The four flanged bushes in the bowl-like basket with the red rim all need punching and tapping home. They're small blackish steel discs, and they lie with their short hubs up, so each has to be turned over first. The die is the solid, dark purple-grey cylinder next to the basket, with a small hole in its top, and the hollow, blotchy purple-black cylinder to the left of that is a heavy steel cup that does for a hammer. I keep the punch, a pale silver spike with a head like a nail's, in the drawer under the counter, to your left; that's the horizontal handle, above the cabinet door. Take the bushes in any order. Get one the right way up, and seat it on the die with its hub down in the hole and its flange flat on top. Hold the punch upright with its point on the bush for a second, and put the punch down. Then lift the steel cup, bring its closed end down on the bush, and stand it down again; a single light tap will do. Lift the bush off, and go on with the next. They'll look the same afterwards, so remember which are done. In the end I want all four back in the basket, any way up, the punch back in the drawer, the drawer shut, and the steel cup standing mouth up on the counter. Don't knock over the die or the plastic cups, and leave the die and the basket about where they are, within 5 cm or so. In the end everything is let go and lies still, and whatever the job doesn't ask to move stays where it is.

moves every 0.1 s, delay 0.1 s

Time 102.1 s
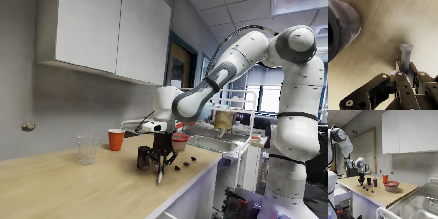C503 R503575411503600499600497492012e600445396

R496503502501498504490
R497500502501498504490
R498500502501498503490
R498500502501498503490
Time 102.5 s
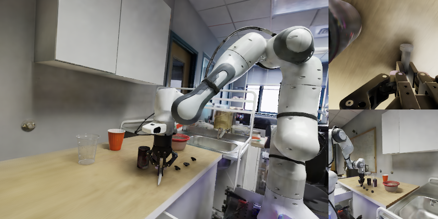C503 R502577411503600499600497492013e599446396

R498500502501498503490
R498500502501498503490
R498500502501498503490
R499500502501498502490
hold
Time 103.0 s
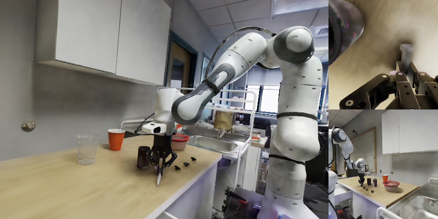C503 R502577411501600499600499493013e599446396

R502500501
R502500501
R502498501
R502496501
R502496501501499501517
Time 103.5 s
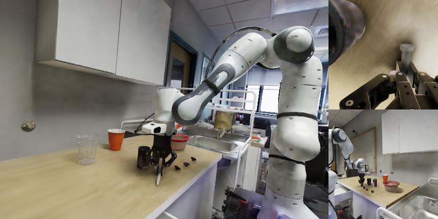C503 R501577411501600499600499493013e599446396

R502496501501499501517
R503485501501499501517
R502473502501499500509
R499449504501502500500
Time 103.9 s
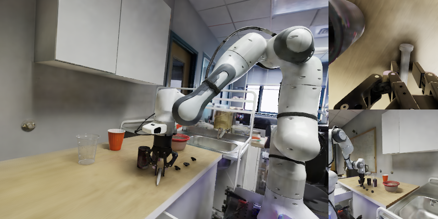C503 R501577411500600499600500493029e600445396

R497428506500505500500
R484413514500518500540
R473407521499530500540
R461425530499544500540
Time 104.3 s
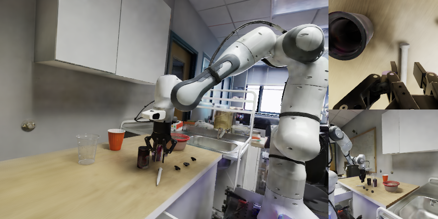C503 R498561415500600501599501484037e604444394

R452446537498552499540
R453476537498549498531
R455499535498544497522
R467512523498530497513
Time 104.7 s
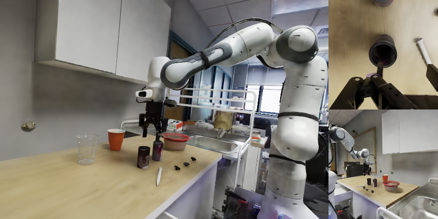C503 R487545425497600501581503441073e601445397

R479515513498518497500
R488506506499510498500
R493496503500505499500
R495490503501503500500
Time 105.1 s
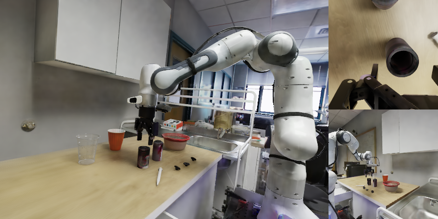C503 R481552429500600499568499427081e592448402

R496488502
R497488502
R497489501
R499491501
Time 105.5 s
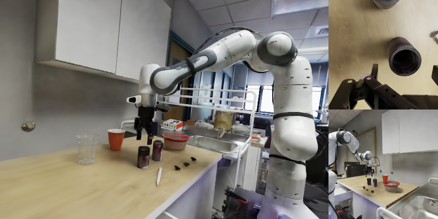C503 R480551430500600500567500426081e592448403

R501494500
R503496500
R503498500
R502499500
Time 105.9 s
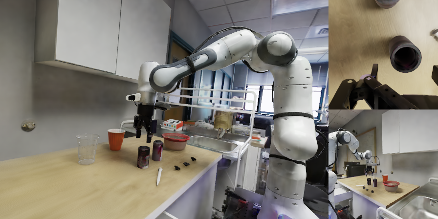C503 R479549430500600500566500425081e592448403

hold
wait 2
R504510499
R507520499
R507533498
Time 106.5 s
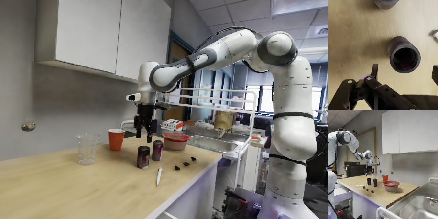C503 R480550430501600500566500425081e591448403

R504542499
R501541499
R499535500
R498523500
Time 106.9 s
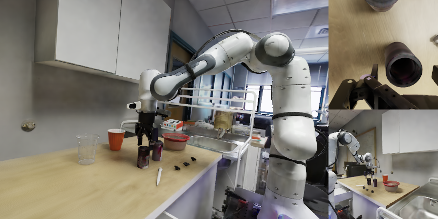C503 R482559429502600500566499425081e590449404

R497513500
R497507500500500502460
R497505500500500502460
R497505500500500502460
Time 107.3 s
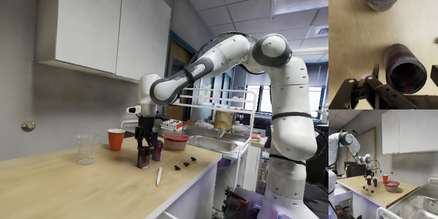C503 R482562429502600500566498425074e589450405

R497505500500500502460
R498505500500500502460
R499505500500500502460
R500495500500500501460
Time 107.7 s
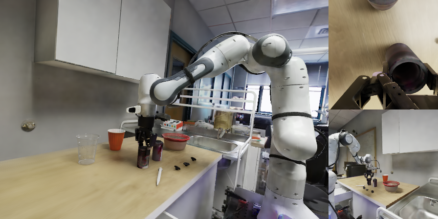C503 R482562429501600500567499425055e589450405

R500485500500500501460
R502466503
R504447507
R511425517
R515406525
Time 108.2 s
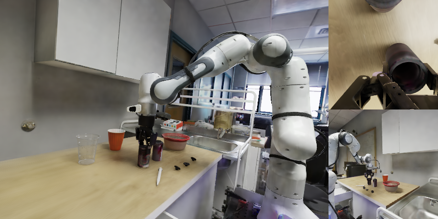C503 R482560431502600500566499425055e590449404

R522400534
R526401539
R530417543498498502490
R532432545498498502490
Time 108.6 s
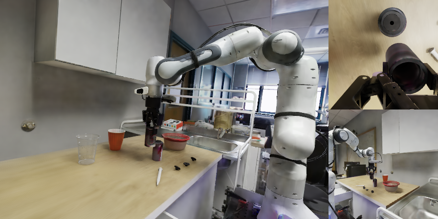C503 R488538442502600502565501424055e598446401

R525464535497498502490
R518489523497498501490
R509500508497497501490
R503504498497497502490
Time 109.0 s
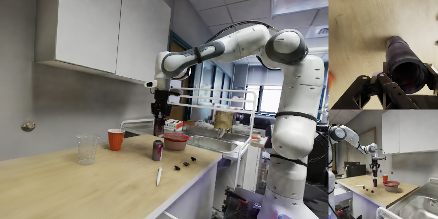C503 R497532455502600502564500424055e602445401

R497496495498497503490
R495488496498498504490
R494482497499498504490
R494479497499498504490
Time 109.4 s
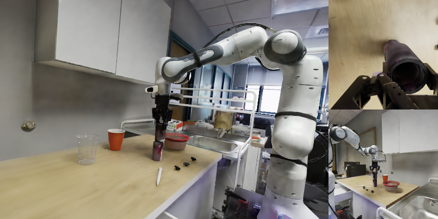C503 R498537455504600501565498424055e601445402

R494479497499498504490
R495479497499498504490
R496480497499498503490
R498483498
